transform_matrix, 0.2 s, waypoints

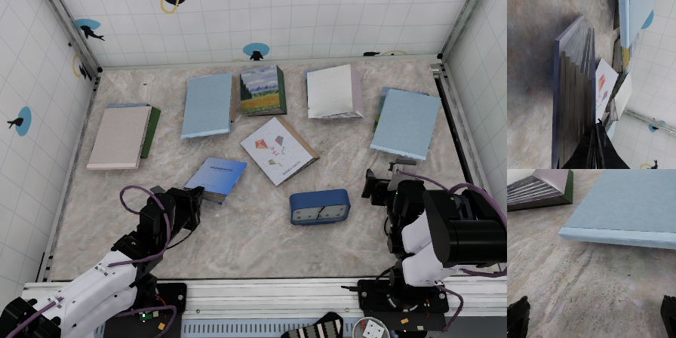R 302 -313 42, 92 -4 -40, -8 -99 -8, 92. L 244 174 92, 82 -38 -43, 46 0 89, 2. Camera -172 -7 943, 49 5 -87, 0 -100 -5
right matrix: 0.390 -0.079 0.917 0.302 -0.102 -0.994 -0.042 -0.313 0.915 -0.077 -0.396 0.042; gripper: 0.092
left matrix: 0.337 0.462 0.820 0.244 0.925 0.000 -0.380 0.174 -0.175 0.887 -0.427 0.092; gripper: 0.002

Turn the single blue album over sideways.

right matrix: 0.390 -0.079 0.918 0.302 -0.102 -0.994 -0.042 -0.313 0.915 -0.077 -0.395 0.042
left matrix: 0.349 0.421 0.837 0.249 0.923 -0.002 -0.384 0.172 -0.160 0.907 -0.389 0.110; gripper: 0.000
